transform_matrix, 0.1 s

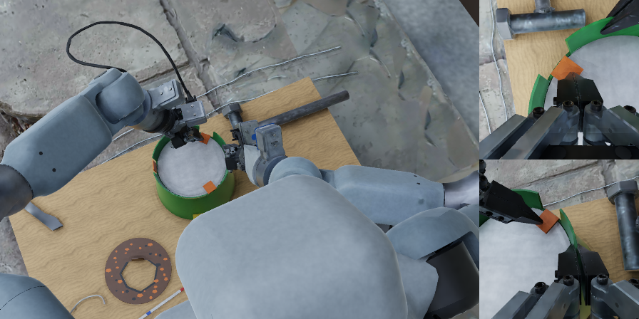R 437 -119 282, 67 17 -72, -3 -97 -26, 3. L 477 -80 281, -9 -46 -89, -98 18 0, 0. Camera -29 67 1481, 33 -16 -93, -43 -90 0
right matrix: 0.739 -0.034 0.673 0.437 -0.197 -0.966 0.168 -0.119 0.644 -0.256 -0.721 0.282; gripper: 0.003
left matrix: -0.154 -0.984 -0.085 0.477 -0.873 0.176 -0.456 -0.080 0.464 0.004 -0.886 0.281; gripper: 0.000

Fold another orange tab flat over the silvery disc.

right matrix: 0.738 -0.033 0.673 0.437 -0.196 -0.966 0.167 -0.119 0.645 -0.256 -0.720 0.282; gripper: 0.000
left matrix: -0.155 -0.984 -0.086 0.479 -0.873 0.177 -0.454 -0.080 0.462 0.004 -0.887 0.308
